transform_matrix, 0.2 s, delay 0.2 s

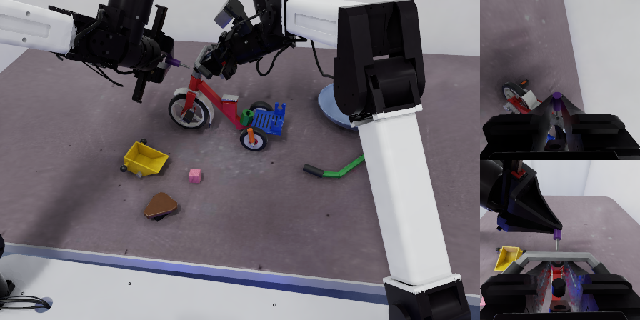R 452 79 155, 3 88 -47, 100 -3 1, 18. L 446 141 167, 83 -13 -55, 51 -26 82, 12. Camera -250 -122 550, 74 13 -66, 17 -99 -1
right matrix: 0.008 1.000 0.025 0.452 0.474 -0.026 0.880 0.079 0.881 0.005 -0.474 0.155; gripper: 0.018
left matrix: 0.248 0.506 0.826 0.446 0.958 -0.255 -0.132 0.141 0.144 0.824 -0.548 0.167; gripper: 0.012

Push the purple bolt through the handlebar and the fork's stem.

right matrix: 0.007 1.000 0.025 0.452 0.473 -0.025 0.881 0.079 0.881 0.005 -0.473 0.155; gripper: 0.003
left matrix: 0.238 0.494 0.836 0.446 0.958 -0.260 -0.119 0.133 0.159 0.830 -0.535 0.166; gripper: 0.000
